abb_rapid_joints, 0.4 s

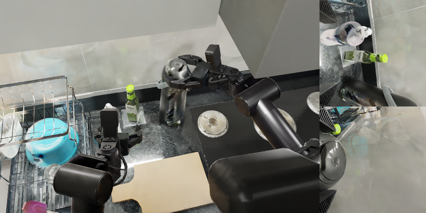R joints -41 -14 29 -80 -22 28 30, 664 39 291, 59 77 -24, 79 -61 -1, 100. L joints 0 18 9 -141 46 79 22, 480 226 223, 80 -11 -59, -13 -99 1, 103. Camera -40 163 1068, 57 -8 -82, -13 -99 0
T_ROB_R: MoveAbsJ [-41.5,-13.9,29.0,-80.0,-22.0,27.6,29.6], vmax, fine, tool0;
T_ROB_R: g_MoveTo 100.5;
T_ROB_L: MoveAbsJ [0.2,18.3,8.8,-141.1,46.0,79.3,22.5], vmax, fine, tool0;
T_ROB_L: g_MoveTo 103.0;

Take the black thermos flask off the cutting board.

T_ROB_R: MoveAbsJ [-42.0,-15.1,31.1,-78.9,-23.1,26.1,28.7], vmax, fine, tool0;
T_ROB_R: g_MoveTo 103.0;
